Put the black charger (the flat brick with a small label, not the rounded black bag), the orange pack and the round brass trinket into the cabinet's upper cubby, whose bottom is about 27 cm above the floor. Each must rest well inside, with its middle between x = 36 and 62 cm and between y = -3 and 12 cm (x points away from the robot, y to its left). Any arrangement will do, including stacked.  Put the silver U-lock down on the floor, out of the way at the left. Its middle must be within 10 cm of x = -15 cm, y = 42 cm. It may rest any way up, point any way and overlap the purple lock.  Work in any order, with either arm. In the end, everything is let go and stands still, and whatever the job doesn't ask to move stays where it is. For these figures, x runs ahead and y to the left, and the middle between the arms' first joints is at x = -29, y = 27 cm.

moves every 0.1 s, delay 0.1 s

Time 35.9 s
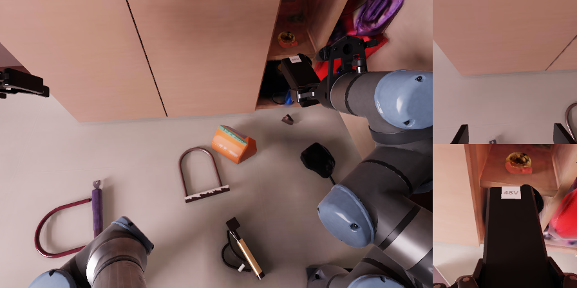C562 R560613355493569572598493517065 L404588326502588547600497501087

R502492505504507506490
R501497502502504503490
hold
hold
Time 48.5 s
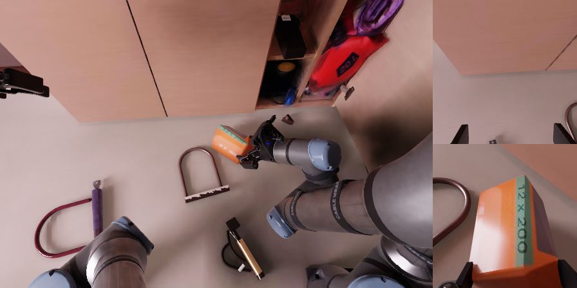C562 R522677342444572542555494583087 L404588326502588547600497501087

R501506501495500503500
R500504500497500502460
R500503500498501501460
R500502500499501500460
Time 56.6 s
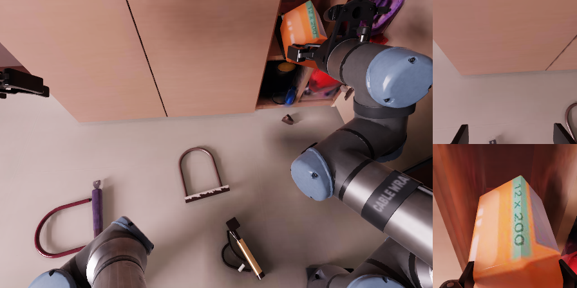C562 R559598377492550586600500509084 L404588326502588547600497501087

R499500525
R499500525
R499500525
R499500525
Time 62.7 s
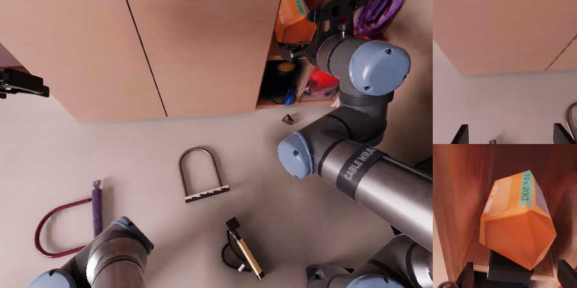C562 R557603385492551586597484519087 L404588326502588547600497501087

R413605418481460473500
R433583432485468479500
R433602404483458474500
R452578424487468480500
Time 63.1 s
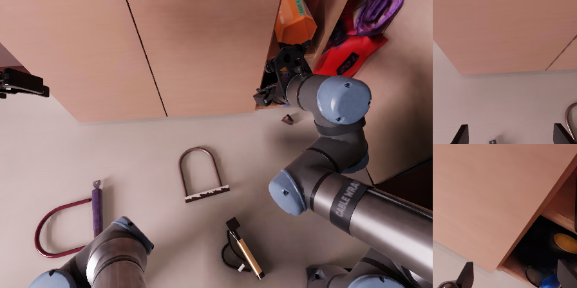C562 R537626367480566573582471549087 L404588326502588547600497501087

R450599396484457474500
R465575418488467480500
R473569421489468481500
R484547445493478487500
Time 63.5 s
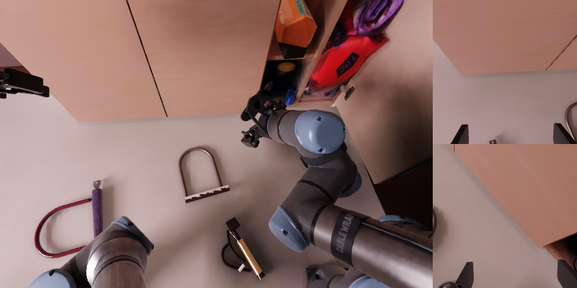C562 R526647346473578557556465575087 L404588326502588547600497501087

R491530465495486492500
R496517480497492496500
R498508490499496498500
R499504495
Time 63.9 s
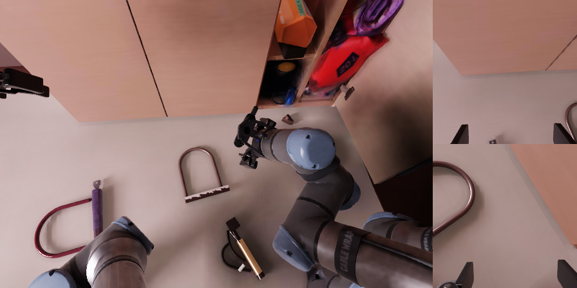C562 R523656336473583549542464584087 L404588326502588547600497501087

R499501498
hold
hold
hold
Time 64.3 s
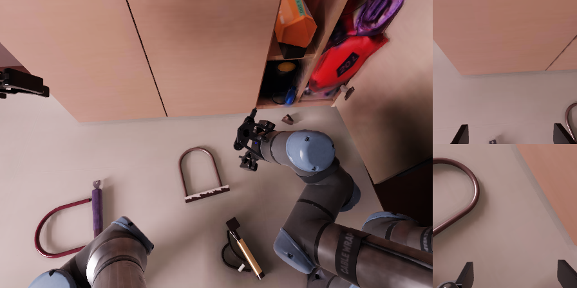C562 R523657334472583548540464584087 L404588326502588547600497501087

hold
R491505496497496498500
R468518480491484493500
R439535456482469487500
R415550429474454482500
R428543436477460485500
R425545422474455484500
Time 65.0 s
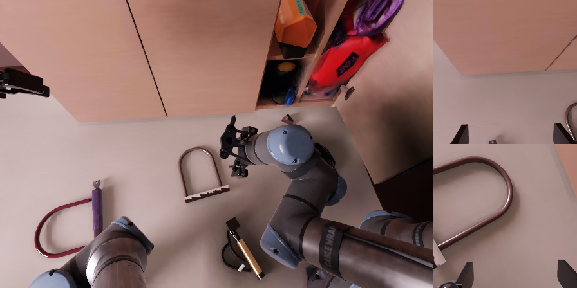C562 R511663326472590532518472594087 L404588326502588547600497501087

R433540419474457486500
R444533426477462488500
R460523445483473492500
R476514464489483495500
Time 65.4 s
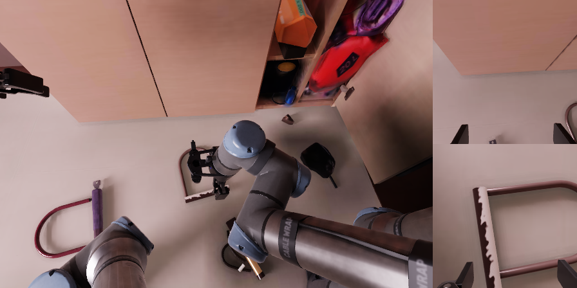C562 R495673308477597504482492598087 L404588326502588547600497501087

R487508480494491497500
R494504490497496499500
R497502495
R499501498
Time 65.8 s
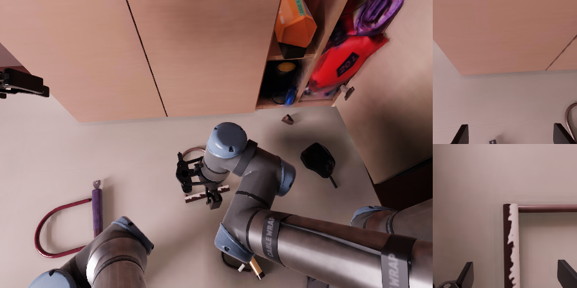C562 R490676301480598495471499596087 L404588326502588547600497501087

hold
hold
hold
hold
R498504500500500500481
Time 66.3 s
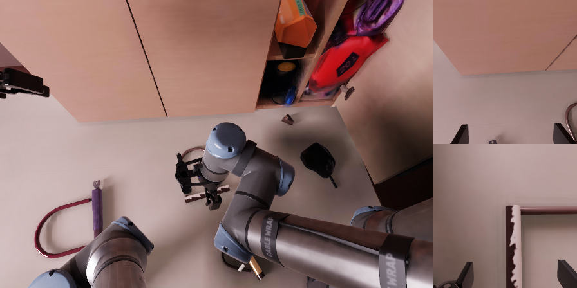C562 R490676301480598494471500596087 L404588326502588547600497501087

R497509500499500500481
R495513500499500500466
R494515500499500500466
R494517500500500500477
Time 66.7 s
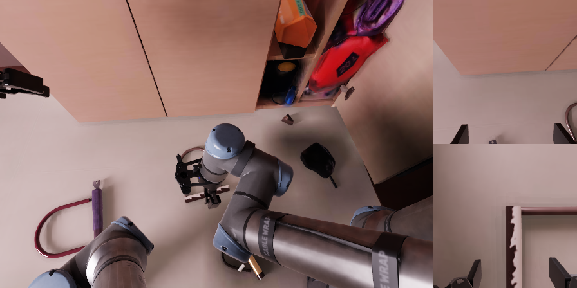C562 R490678301480598493471500596071 L404588326502588547600497501087

R494518499500500500482
R495518499500500500495
R497519499
R499517499
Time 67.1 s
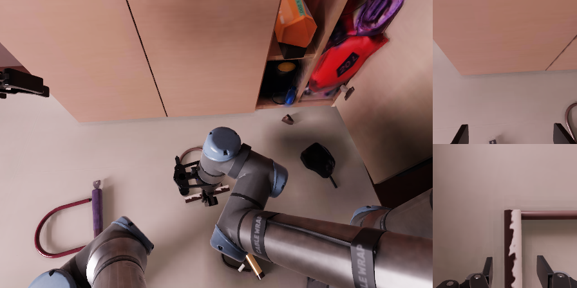C562 R488682301480598493470501596050 L404588326502588547600497501087

R500516499
R501511499500500500460
R501508500500500500460
R501505500500500500460
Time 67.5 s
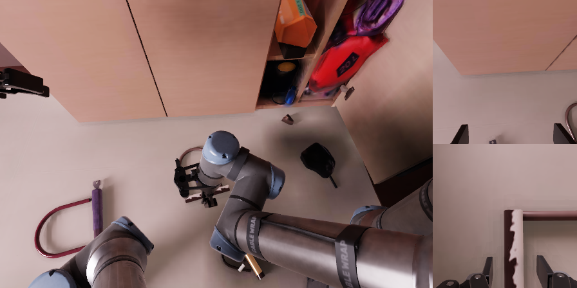C562 R488685301480598493470501596050 L404588326502588547600497501087

R501503500
R501502500500500500464
R501501500500500500478
R501501500500500500478
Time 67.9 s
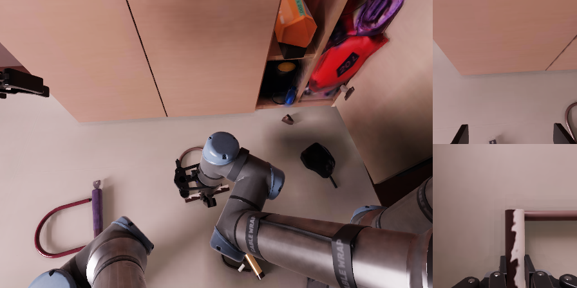C562 R487686301480598493470501596021 L404588326502588547600497501087

R501501500500500500478
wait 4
R501497500
R501493500
R501489500
R501485500
R499481501
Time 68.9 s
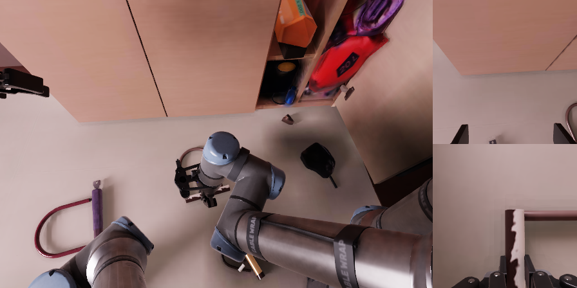C562 R488685300481598493470501595021 L404588326502588547600497501087

R499480501
R499479501
R499478501
R499483501
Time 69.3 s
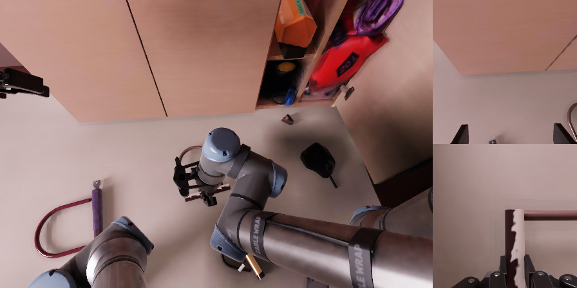C562 R488681300481598493470501595021 L404588326502588547600497501087

R499487501
R499492501
R499495501
R499496501
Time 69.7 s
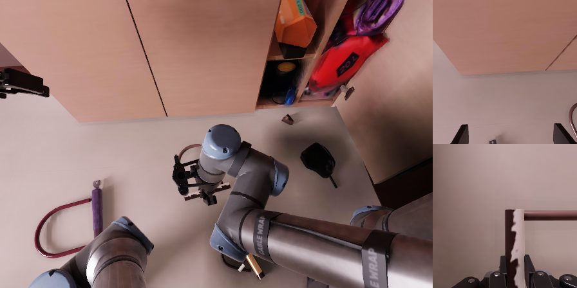C562 R488678300481598493470501595021 L404588326502588547600497501087

R499497501
R499497501
R499498501
hold
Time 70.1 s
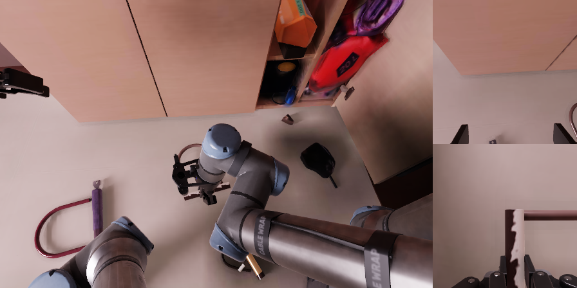C562 R488678301480598493470501595021 L404588326502588547600497501087

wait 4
R499501491500496499490
R495501469501483499490
R493501440501467499490
R493501413501451499490
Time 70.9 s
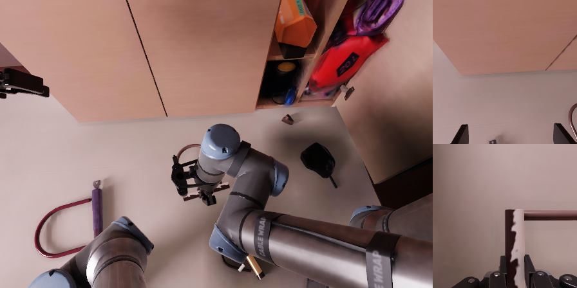C562 R487677299481598493466500594021 L404588326502588547600497501087

R497502396500440500490
R502502395500439500490
R506502412499448500490
R506502439499463500490
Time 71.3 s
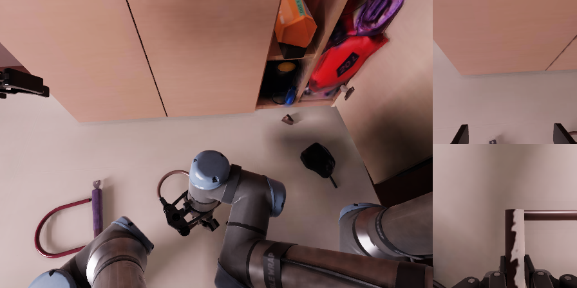C562 R486677277486598486429500571021 L404588326502588547600497501087

R506501463499478500490
R504501480500488500490
R503501490500494500490
R502501494
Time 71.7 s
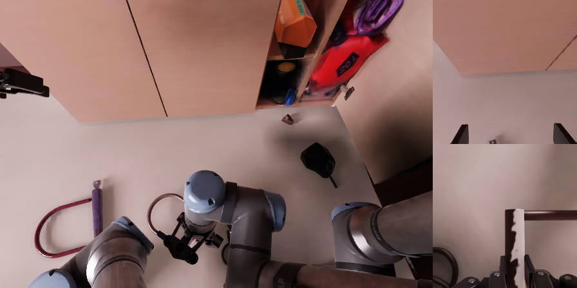C562 R487677265489598482415500552021 L404588326502588547600497501087

R502501497
R501501498
hold
hold
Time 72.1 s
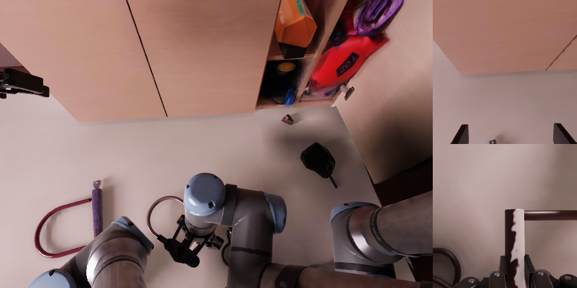C562 R487677264490598482413500550021 L404588326502588547600497501087

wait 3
R500505501
R500510501
R500515501
R500518501500501500490
R500519501
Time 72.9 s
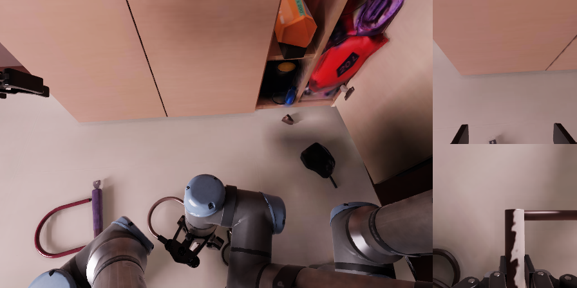C562 R487679264490598482413500550021 L404588326502588547600497501087

R500519501
R500517501
R500515501
R500511500500501500523
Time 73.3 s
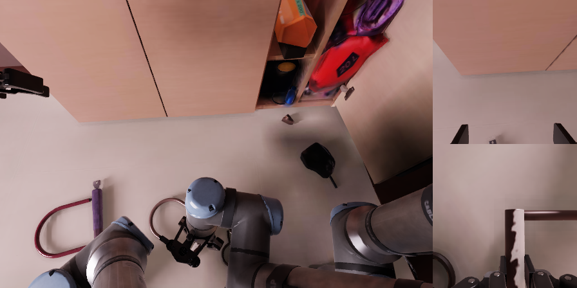C562 R487684264490598482414500550021 L404588326502588547600497501087

R500507500500501500523
R500504500500500500523
R500502500500500500523
R500502500500500500516
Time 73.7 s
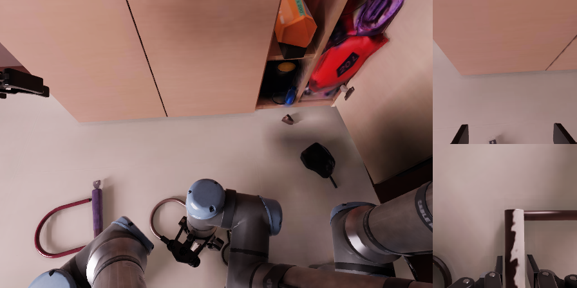C562 R487686264490598482414500551036 L404588326502588547600497501087

R500501500
hold
hold
hold
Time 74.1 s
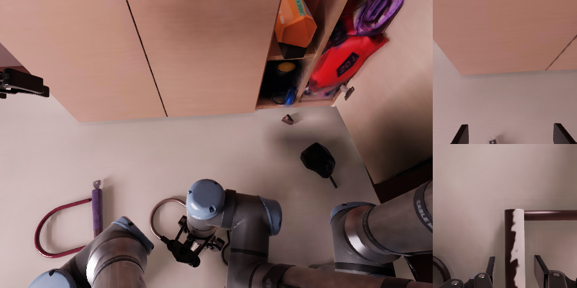C562 R487686264490598482414500551044 L404588326502588547600497501087

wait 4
R500495500
R500490500
R500485500
R499481501
R499479501500500500506
R499478501500500500506
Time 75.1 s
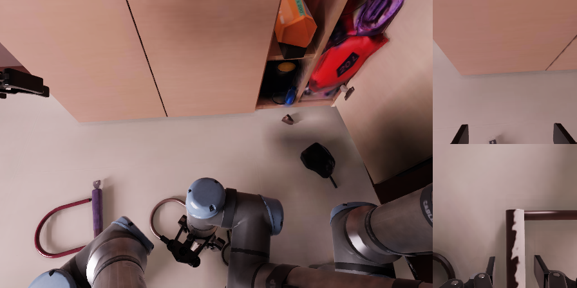C562 R488683264490598482414500551044 L404588326502588547600497501087

R499478500500500500518
R499478500500500500518
R499478500500500501525
R499478500500500501524
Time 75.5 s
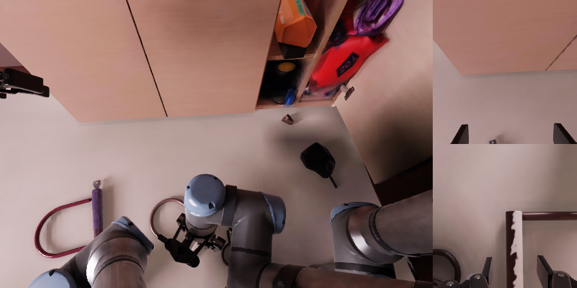C562 R488678264490598482414501551056 L404588326502588547600497501087

R499478500500500501526
R499477500500500500525
R499482500500500500514
R499488500500500500512
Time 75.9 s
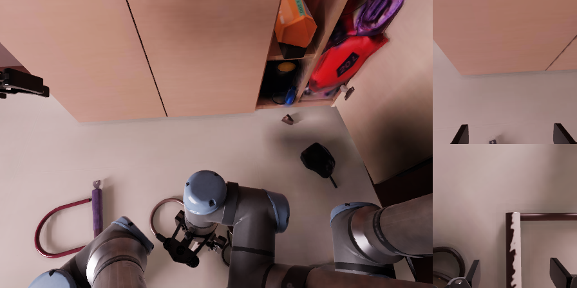C562 R488673264490598482414500551080 L404588326502588547600497501087

R499492500
R499496500
R499497500
R499498500
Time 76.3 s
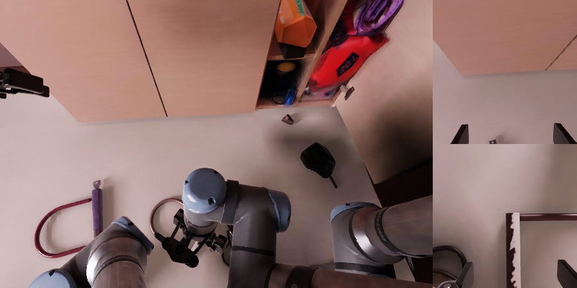C562 R488671264490598482414500551087 L404588326502588547600497501087

hold
hold
hold
hold
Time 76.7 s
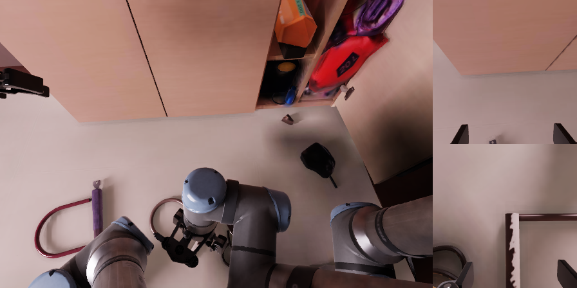C562 R487671264490598482414500551087 L404588326502588547600497501087

hold
hold
hold
hold
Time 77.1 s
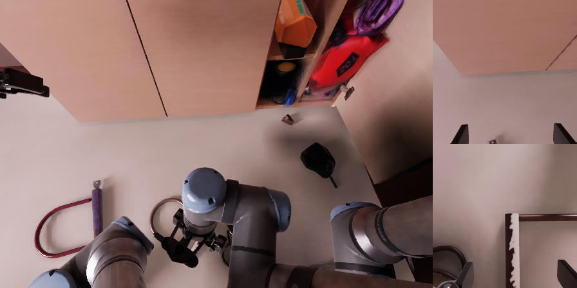C562 R487671264490598482414500551087 L404588326502588547600497501087

hold
hold
hold
hold
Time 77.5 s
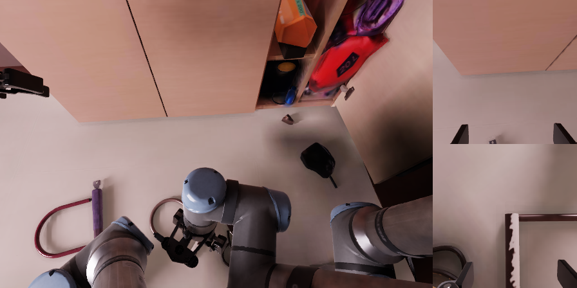C562 R487671264490598482414500551087 L404588326502588547600497501087

hold
hold
hold
hold
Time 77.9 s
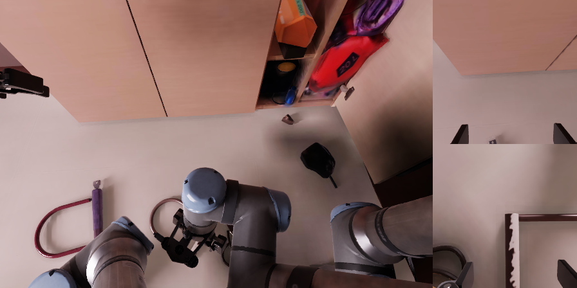C562 R487671264490598482414500551087 L404588326502588547600497501087

done
